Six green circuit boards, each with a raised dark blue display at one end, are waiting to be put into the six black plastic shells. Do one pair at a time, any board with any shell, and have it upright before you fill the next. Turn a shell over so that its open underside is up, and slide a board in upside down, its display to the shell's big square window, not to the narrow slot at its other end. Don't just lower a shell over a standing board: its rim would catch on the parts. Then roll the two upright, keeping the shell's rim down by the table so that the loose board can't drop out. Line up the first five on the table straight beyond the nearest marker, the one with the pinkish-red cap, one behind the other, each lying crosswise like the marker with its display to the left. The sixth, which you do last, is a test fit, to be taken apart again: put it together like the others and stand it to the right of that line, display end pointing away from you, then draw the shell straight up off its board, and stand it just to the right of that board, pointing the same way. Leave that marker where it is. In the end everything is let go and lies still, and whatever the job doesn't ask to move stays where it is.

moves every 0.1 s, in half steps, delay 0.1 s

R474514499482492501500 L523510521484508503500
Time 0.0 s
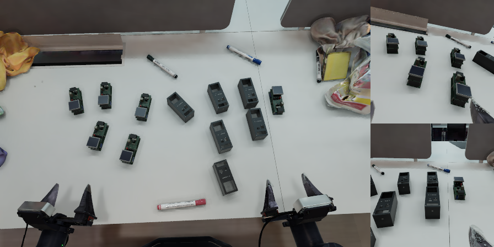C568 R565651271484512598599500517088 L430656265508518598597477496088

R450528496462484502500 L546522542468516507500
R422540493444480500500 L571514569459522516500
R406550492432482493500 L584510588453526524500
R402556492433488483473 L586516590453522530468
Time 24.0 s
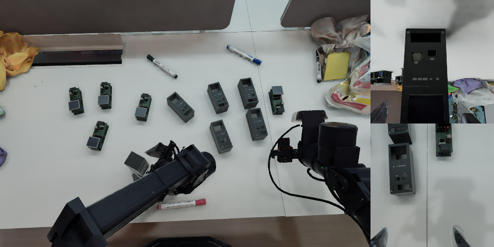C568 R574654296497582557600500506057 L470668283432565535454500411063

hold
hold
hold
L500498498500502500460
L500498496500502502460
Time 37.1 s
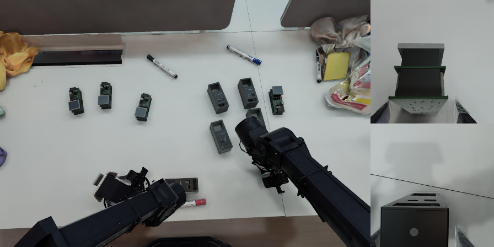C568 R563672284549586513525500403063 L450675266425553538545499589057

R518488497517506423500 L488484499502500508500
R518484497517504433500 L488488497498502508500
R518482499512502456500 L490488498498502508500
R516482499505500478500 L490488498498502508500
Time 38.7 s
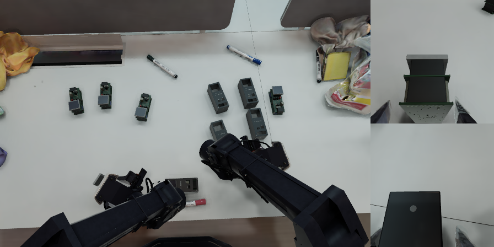C568 R565671284580557520524500403048 L449673266422550539545500589057

R498500502500500498460
R498500502500500500461
R498472502500500502461
R496442502500500502461
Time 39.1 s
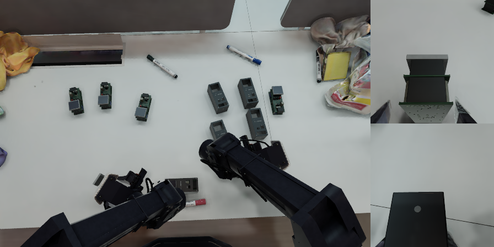C568 R565670284580556519524500403039 L449673266422550539545500589057

R480404501505502516490
R466382501509504530490
R426414507508508554490
R393460511501510572490
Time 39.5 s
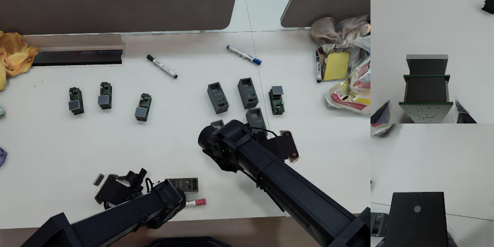C568 R556649287565573522518513403039 L449673266422550539545500589057

R367506516488508582490
R355528520480504581490
R351542521471502577490
R351542523467500573490
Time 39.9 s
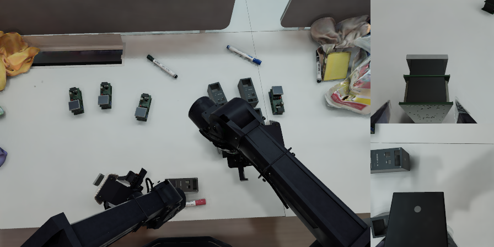C568 R533652291529595511510509401039 L449673266422550539545500589057

R353542522469494573490 L502500504
R353542520473492575490 L504500510500502500500
R349540523482488579490 L502500508500502500460
R349540527490486584490 L500502504500502498460
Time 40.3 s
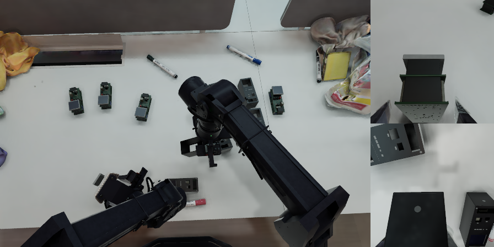C568 R508662295486599493512495401039 L449673267423550539545500589044

R363548526497484578490 L500502502500500498460
R379556527499484570490 L500502500500500498467
R417550520502488548490 L504478504498494492467
R445540514503490532490 L508454506499488488467
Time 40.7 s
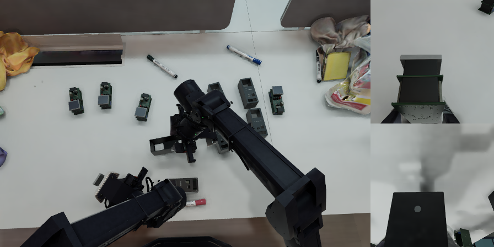C568 R489675299452587488520497402039 L449672268423551539545499589034

R468522509503494520490 L519440519496472466490
R476514505501496514490 L527444525492458448490
R482502503501498512508 L535456534493452432490
R484498501502498510500 L539466532491454428490
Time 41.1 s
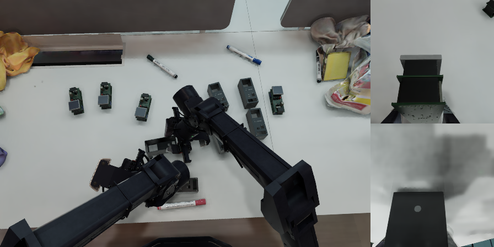C568 R486680300447584488522500402039 L455661274435573521520489597034

R486496499502498508518 L549474534495462424490
R486496499502498508518 L552474536500468420490
R488462499502496508511 L560474545508474414490
R492430500504496508500 L564472551514480411490
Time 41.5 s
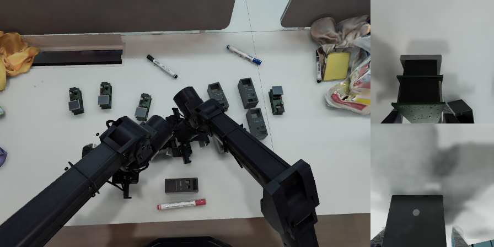C568 R486680300447584488522500402057 L462657282475596510490487599034

R534428494526480505500 L568472555520490411490
R576438491546466502500 L569472559526496411490
R606454501562458497500 L571480561534506411490
R612462507570452493500 L573484565540512414490
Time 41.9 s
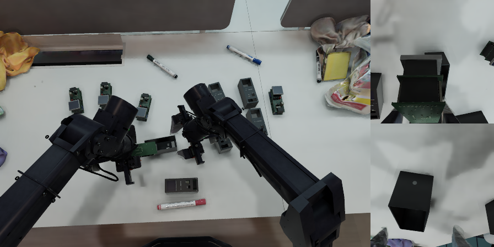C568 R499669298449586498537520409057 L471655290526594522475485596034

R614466505571450487500 L560508555535512435490
R612466505571448481500 L546528542528512455490
R616468505569450475500 L529526527519508475490
R618468505567450469500 L521516521515506485490
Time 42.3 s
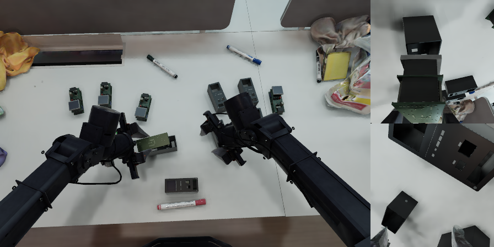C568 R523664297458589519565545439057 L477663296551580532474479594034

R622468505562450463500 L515498515510504490490
R624468505560452457500 L514490511508504490490
R624470503554454448500 L512484509506504492490
R624468503549456444500 L512484509506504492490
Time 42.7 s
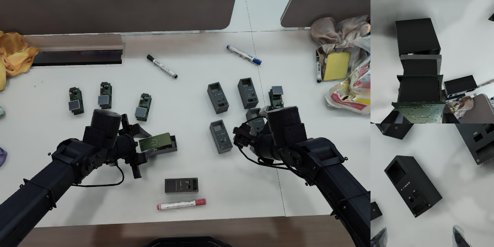C568 R549660296474588541589538476057 L478665297552579533474478594034

R618470503541460444500 L512484509506504492490
R610472503535466443500 L512484509506504492490
R582478504524474455500 L508486506504504494490
R558480507517480467500 L506490504
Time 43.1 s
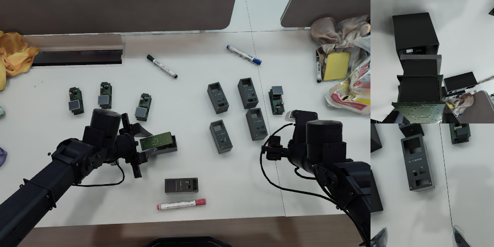C568 R570655295494584554600507499057 L479664298554577534475477594034

R526486509511486482500 L504496502
R506490508506492494500
R496492510506496500500
R496492510506498502500
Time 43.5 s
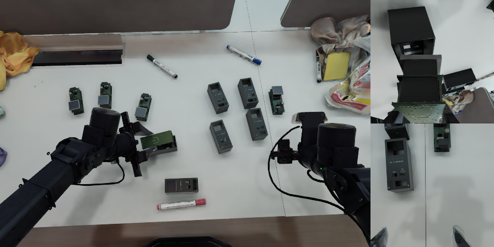C568 R574655295498583556600499505057 L479663298555576534475476594034

R496492508
R496494508
R496494506
R496496504
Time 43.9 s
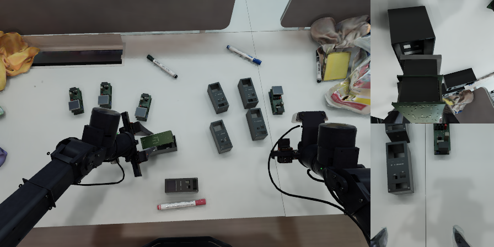C568 R574654295498582557600499505057 L479663298555576534475476594034

hold
hold
hold
hold
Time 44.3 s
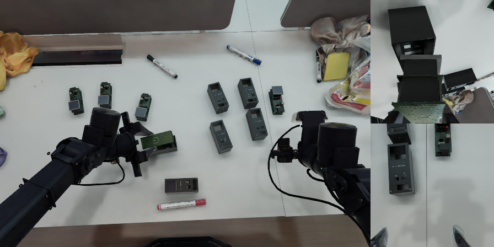C568 R574654296497582558600500505057 L479663298555576534475476594034

L504504500
L508508502
L510510502500502502490
L508512502
L504512502
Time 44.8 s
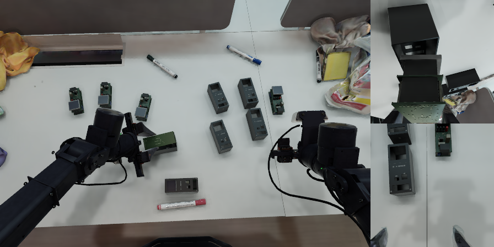C568 R574654296497582558600500505057 L481665298556576532477477594034

L498514504
L494512496
L491510488
L490508492
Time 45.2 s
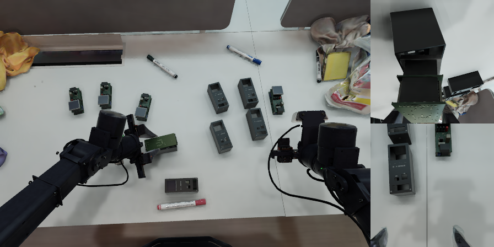C568 R574654296497582558600500505057 L481668297556577532477477595034

L492508498502498504490
L492510502
L492512502
L494512504492500502490
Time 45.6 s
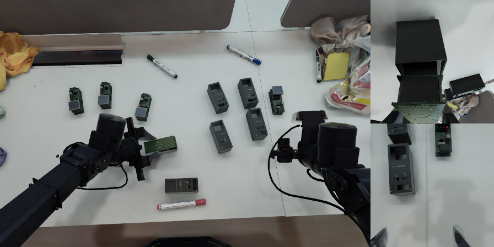C568 R574654296497582558600500505057 L481669296555577533477476594034

L492510508482500501490
L494506504476502499490
L494506500474504499490
L494506498472504499490
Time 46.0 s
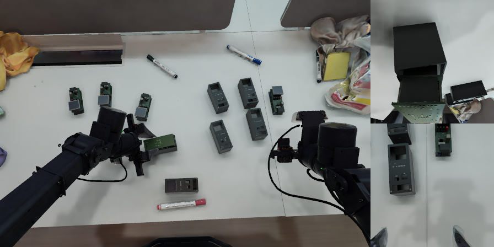C568 R574654296497582558600500505057 L480670299556580523478487597034

L494506498472502497490
L494510496480502501490
L496514496490500504490
L498514496496500506490
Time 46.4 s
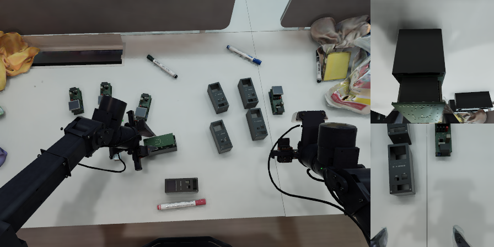C568 R574654296497582558600500505057 L480672299557581513479499598034

L498514500498500506490
L496510500
L496506500
L496502500
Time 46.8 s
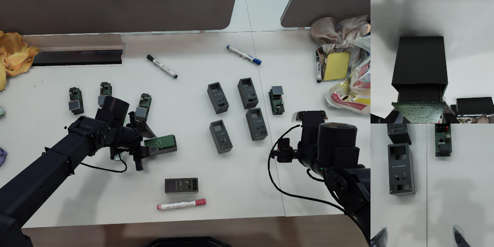C568 R574654296497582558600500505057 L480673299555582512480499598034

L496500500
L496500500
L496502498
L496502498
hold
L496502498
hold
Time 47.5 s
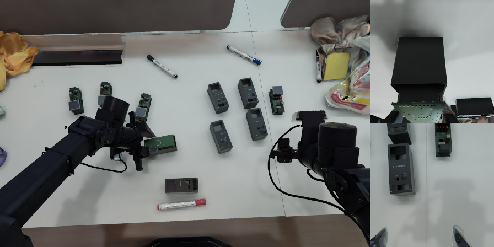C568 R574654296497582558600500505057 L480674299555583512480499598034

hold
hold
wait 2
L500500500500500500528
L500500500500500500528
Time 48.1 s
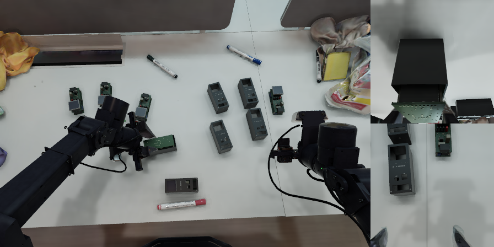C568 R574654296497582558600500505057 L480674299555583512480499598037

L500500500500500500524
L500500500500500500506
hold
hold
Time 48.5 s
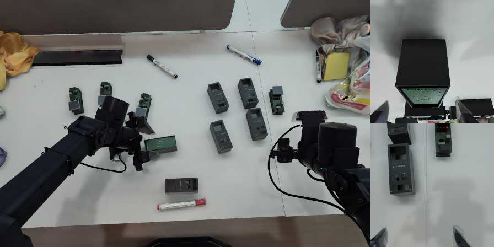C568 R574654296497582558600500505057 L480674299555583512479499598061

hold
L496512500
L492526498500498498500
L490532500500496496500
L494528502
L500514504500500496460
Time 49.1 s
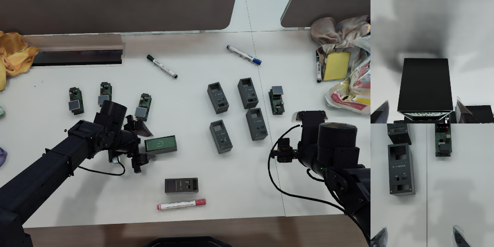C568 R574654296497582558600500505057 L477679298555583513478499597061

L502504502500500496460
L504500500500500496460
L504500500500500498461
L502480500504510500461
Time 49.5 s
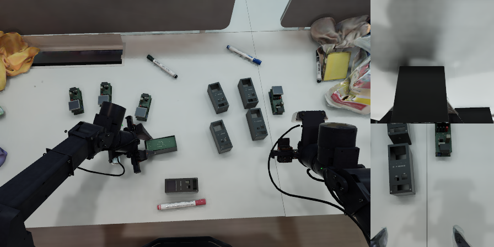C568 R574654296497582558600500505057 L477679299555582513478500597039

L498458498510520500461
L490448496522546503490
L484446491532566503490
L483460487538578502490
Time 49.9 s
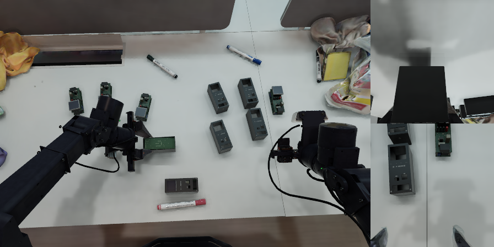C568 R574654296497582558600500505057 L476672298555583509502488599039

L483474485538582502490
L485480485538582500490
L485484485538582498490
L485486485540582494490
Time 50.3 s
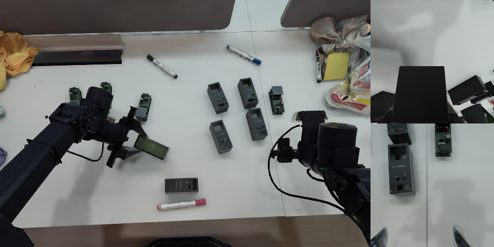C568 R574654296497582558600500505057 L471668297556583500549467581039

L483486487540582490490
L483486487541580488490
L485486485541580486490
L485486485543578482490
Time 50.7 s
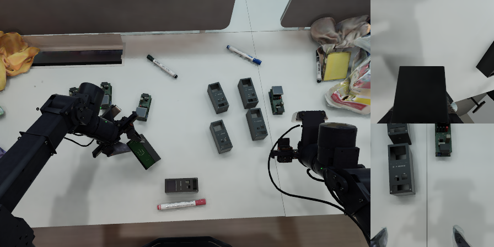C568 R574654296497582558600500505057 L467666295558581492577448537039

L485486485543578480490
L485486485545576478490
L485486487547574476490
L485486487547572472490
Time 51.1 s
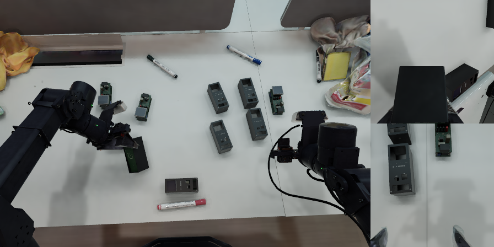C568 R574654296497582558600500505057 L462665294562577486576437483039

L487486485547572470490
L487486485549570470490
L487486485551568468490
L487486487552566466490
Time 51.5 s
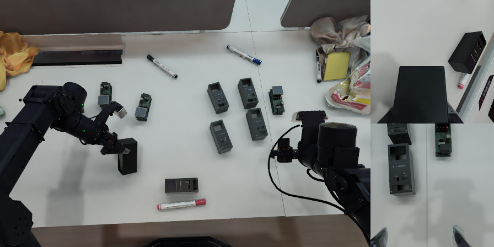C568 R574654296497582558600500505057 L458663292566573481547440435039

L487486487554564464490
L486488489556560462490
L486488489556558460490
L486496489558556461490
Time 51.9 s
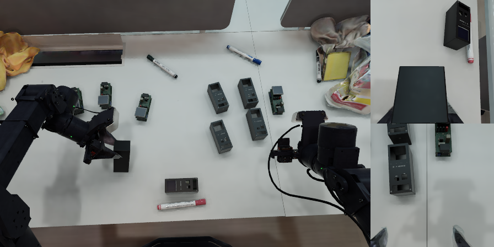C568 R574654296497582558600500505057 L455663290571566477505463407039

L486502489560554461490
L492514492547542468490
L496522492535530474490
L502522496521516483490
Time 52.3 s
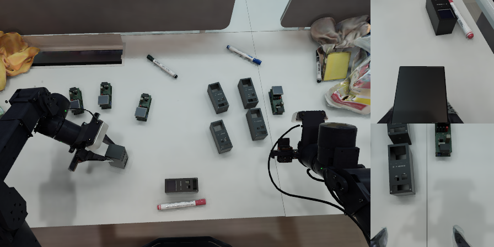C568 R574654296497582558600500505057 L451667288576561476474494404039

L504516500511506486490
L506506500504500492508
L508504502502500494500
L508506502502502496525
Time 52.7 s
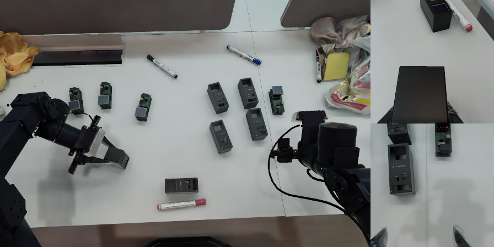C568 R574654296497582558600500505057 L450668288578558477472500404039

L508506500500502498524
L506502498502500510515
L504498496505500522500
L504498498514500545500
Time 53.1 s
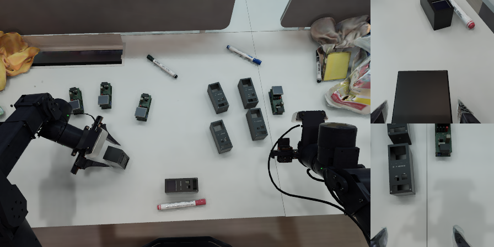C568 R574654296497582558600500505057 L452669288574563478470501405063

L504498498517498561500
L504500502521496571500
L500504506523494575500
L498504506523492577500
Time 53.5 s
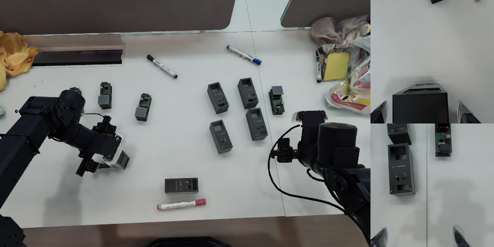C568 R574654296497582558600500505057 L453669288540591488468502405063

L496502504525492577500
L494498504525492575500
L492496504525492575500
L492494504527492575500
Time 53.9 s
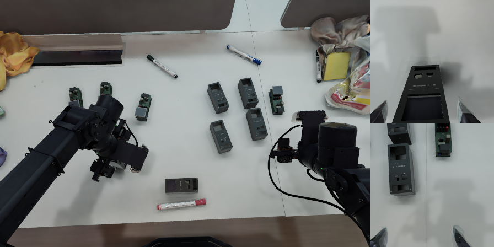C568 R574654296497582558600500505057 L454669287492600503468500405063

L494494504527494577500
L492494502525494579500
L490490500525494579500
L488486499525494569500
